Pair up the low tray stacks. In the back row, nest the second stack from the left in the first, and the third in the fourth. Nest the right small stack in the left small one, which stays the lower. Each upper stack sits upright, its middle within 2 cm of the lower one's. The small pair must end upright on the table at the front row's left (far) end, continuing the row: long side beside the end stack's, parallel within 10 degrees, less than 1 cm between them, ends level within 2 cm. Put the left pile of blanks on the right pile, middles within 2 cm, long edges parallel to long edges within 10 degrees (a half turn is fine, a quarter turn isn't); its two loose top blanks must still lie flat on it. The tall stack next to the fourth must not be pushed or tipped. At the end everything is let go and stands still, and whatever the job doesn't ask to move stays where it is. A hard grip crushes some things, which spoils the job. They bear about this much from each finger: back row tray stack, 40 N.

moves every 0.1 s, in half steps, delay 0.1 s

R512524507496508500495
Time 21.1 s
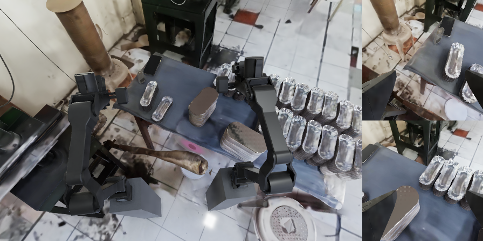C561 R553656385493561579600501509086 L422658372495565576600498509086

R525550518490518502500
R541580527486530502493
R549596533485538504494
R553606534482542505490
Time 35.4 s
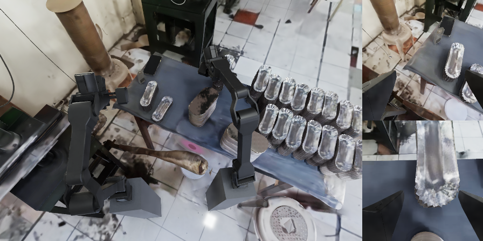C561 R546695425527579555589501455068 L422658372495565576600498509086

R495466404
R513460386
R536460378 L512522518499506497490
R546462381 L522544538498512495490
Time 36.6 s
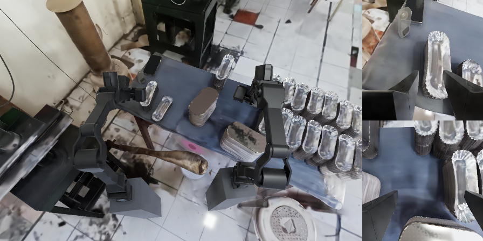C561 R579675365522588543589500454084 L439693400527570567596483479033

R527494475 L514524524499506497500
R508498492 L505506509
L502498501
L499498502
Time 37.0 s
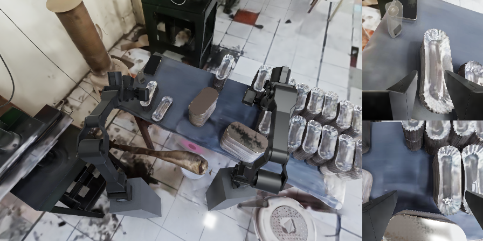C561 R584673361520589541589500455085 L441698404531570565595482474033

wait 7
L504522515
L509542530
L514550532500502500500
L511544529
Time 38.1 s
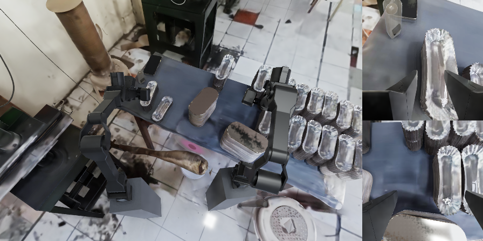C561 R584673361520589541589500455085 L442702407531569565595482474033

L511536525
L510530522
L511526520
L509526519
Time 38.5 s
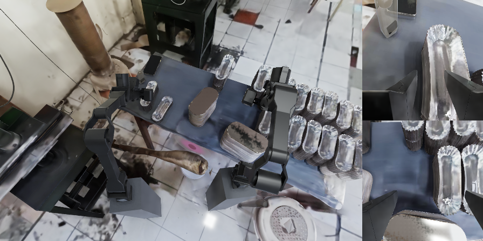C561 R584673361520589541589500455085 L445710412532569565595482473033

L506518511500500500494
L500506504500500500494
L500502500500500500489
L502500501500500500489
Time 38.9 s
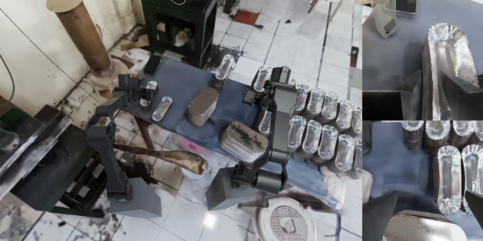C561 R584673361520589541589500455085 L446713414532569565595482473024

L501504498500500500489
L500500500500500500494
L500502500500500500494
L500500500500500500495
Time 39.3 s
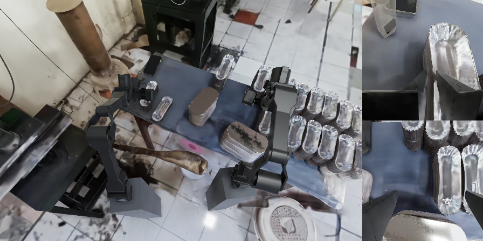C561 R584673361520589541589500455085 L446713414531569565595482474009

L500500500500500500495
L502500501500502500495
L500500500500500500495
L500486500500500500504
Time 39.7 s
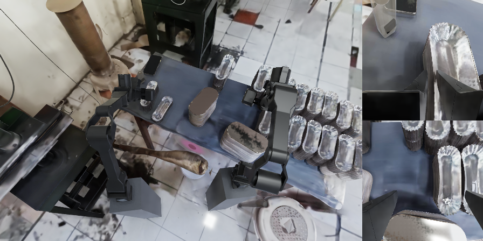C561 R584673361520589541589500455085 L446713414532569565595482474009

L499474497
L500464500
L500466500
L500480500
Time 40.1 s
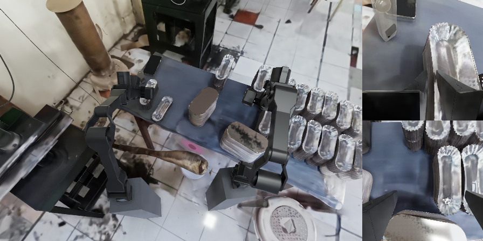C561 R584673361520589541589500455085 L446709414532570564595481473009

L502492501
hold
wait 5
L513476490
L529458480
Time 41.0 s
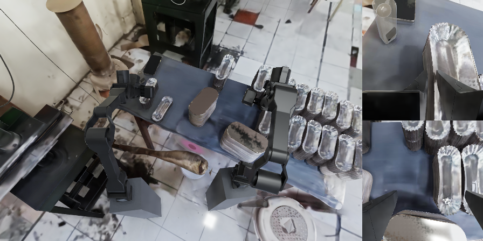C561 R584673361520589541589500455085 L446706414532570565595482473009

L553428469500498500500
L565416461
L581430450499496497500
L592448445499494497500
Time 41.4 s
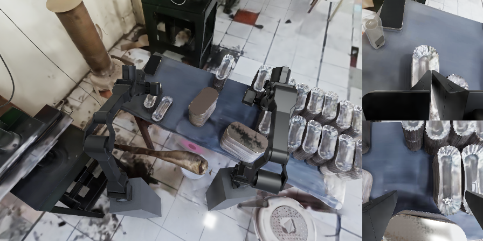C561 R584673361520589541589500455085 L457692408531569565595482474001

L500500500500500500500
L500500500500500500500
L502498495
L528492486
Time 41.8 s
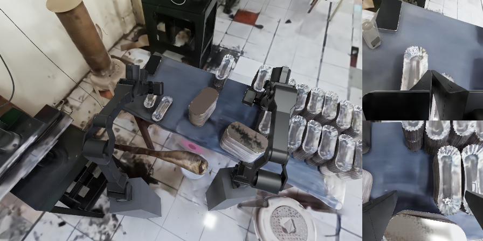C561 R584673361520589541589500455085 L459690406530569566595482476001

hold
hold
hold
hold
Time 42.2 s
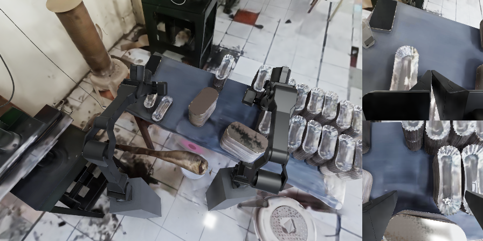C561 R584673361520589541589500455085 L464688404530569566595481476001

hold
L487508499500500500508
L477516497500500500508
L462524496499502502517
L452528494499502502514
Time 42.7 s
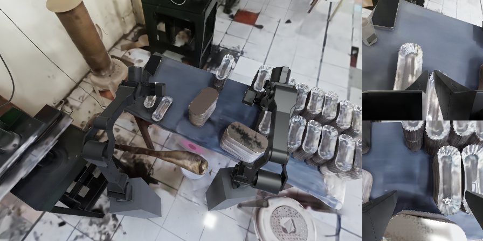C561 R584673361520589541589500455085 L462690403530569565595481476007

L449530493500502500518
L449530493502502501509
L452528494501502503509
L459524495
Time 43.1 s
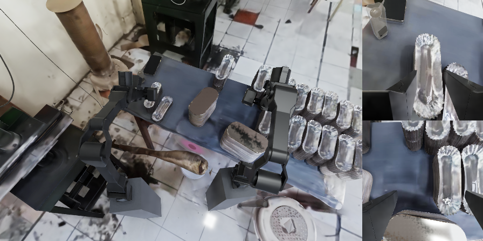C561 R584673361520589541589500455085 L451696402531569565595481475033

L476512496
L494502499
hold
hold
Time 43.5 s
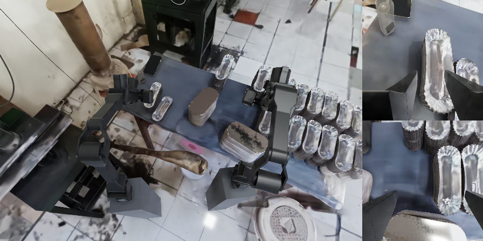C561 R584673361520589541589500455085 L447698401531569565595482475033

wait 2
L506520516500502500500
L511542529500504500500
L513550534500504500500
L515544531500504500500
L512536527
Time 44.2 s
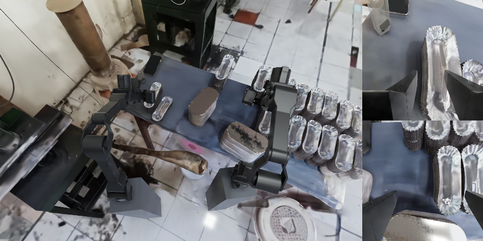C561 R584673361520589541589500455085 L449706406532570564594482473033

L512528523
L511526520
L509526519
L505516513500500500494
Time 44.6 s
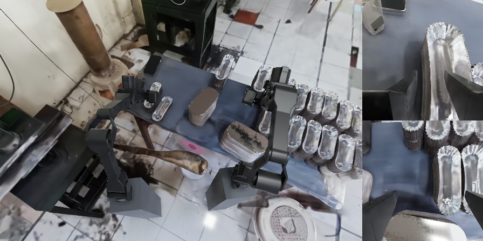C561 R584673361520589541589500455085 L451712410533570564594482471033

L502506505501500498494
L500500500501500498489
L500500500500500500489
L503502499500500500494
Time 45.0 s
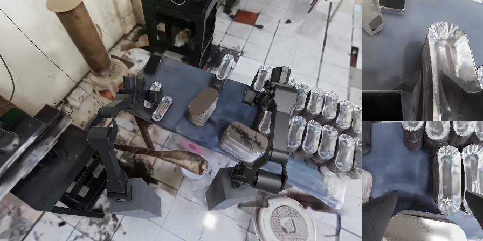C561 R584673361520589541589500455085 L451714412533569564594481471018

L500500500500500500493
L499502497500500500493
L500500500500500500494
L500502500500500500495
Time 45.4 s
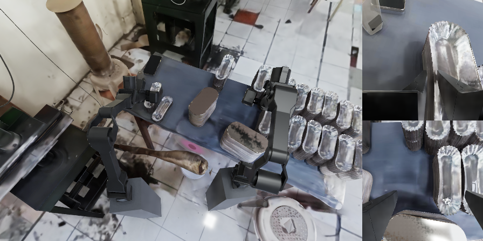C561 R584673361520589541589500455085 L452714412533569564594481471010

L502498501500500500495
L500500500500500500495
L500484500500500500504
L500472500
L500466500
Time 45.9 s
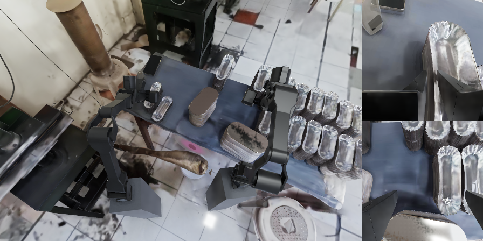C561 R584673361520589541589500455085 L452713412533570564594481471010

L500468500
L500482500
L502492501
hold
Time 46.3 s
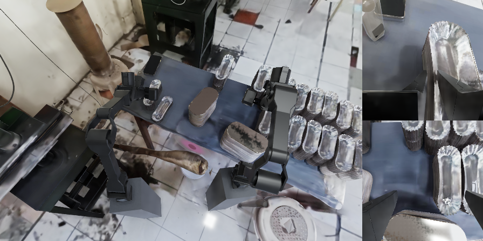C561 R584673361520589541589500455085 L452708412533570564594481471010

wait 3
L508470512
L515440524
L550426511500502500500
L578428491500504500500
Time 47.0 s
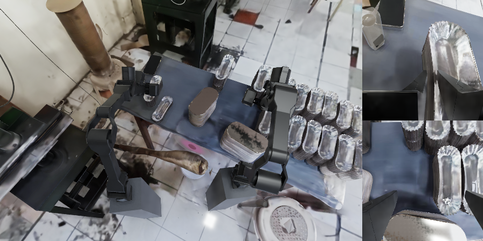C561 R584673360520589541589500455085 L453702414533569564594482471010

L602460458501506498500
L611486437501508498500
L602528423498508499500
L591546418498506499500
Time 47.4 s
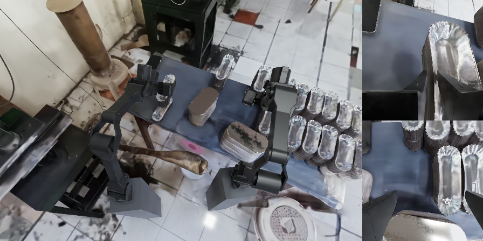C561 R584673360520589541589500455085 L474694405536569562592481467010

L563568423498504499500
L545578428
L525570454
L513558475
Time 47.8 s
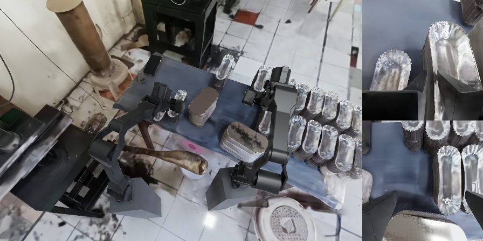C561 R584673361520589541589500455085 L486705392538570560591481464010

L503536493
L501528498
L498514499500502500524
L500506500500502500524
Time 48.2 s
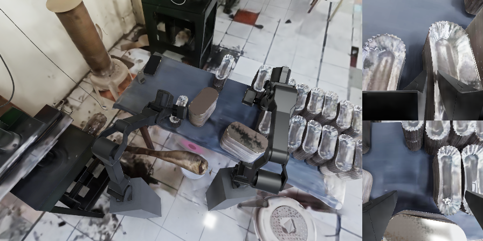C561 R584673361520589541589500455085 L488714389538570561591481464014

L498504499498500499516
hold
hold
hold
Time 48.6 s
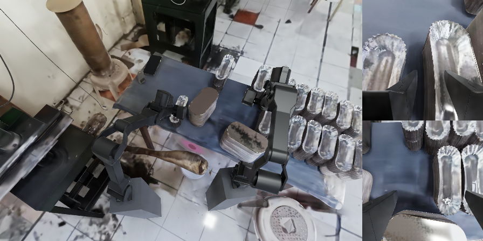C561 R584673361520589541589500455085 L487714389539569561591481464033

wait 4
R471508507497500501496 L490478483
R442516514496500500500 L480452465
R405524522494498499489 L462440453499498502500
R386528526492498499493 L450438450498496504500
